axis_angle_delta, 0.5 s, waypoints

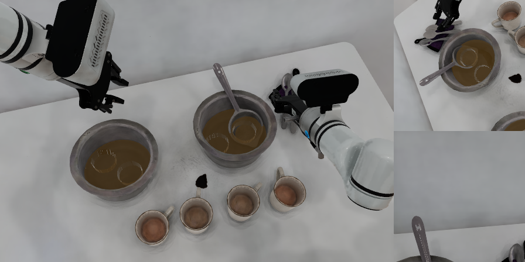R 478 -239 162, 81 -8 -58, -7 -100 3, 37. L 468 96 321, 16 -42 -89, -82 44 -36, 24. Camera 118 62 801, 45 -13 -88, -27 -96 0

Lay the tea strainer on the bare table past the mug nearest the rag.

right position: 5.7 9.1 -1.2; rotation: -0.52 0.04 0.85 14.7; gripper: 3.8
left position: 0.0 0.0 0.0; gripper: 2.4
